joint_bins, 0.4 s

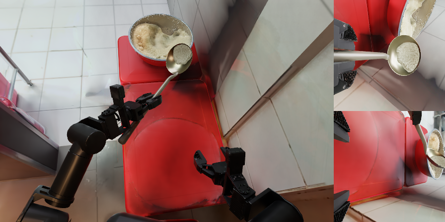R joints 20 -15 -18 -160 -48 80 -21, 377 -232 184, 80 10 -59, 12 -99 -1, 82. L joints -29 15 -24 -91 54 40 -1, 609 -32 174, 67 -68 -31, -50 -71 49, 20. Camera 154 4 931, 45 -10 -89, -5 -100 8

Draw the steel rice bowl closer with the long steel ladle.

128 128 128 128 128 128 128 255 120 106 137 142 162 110 178 0
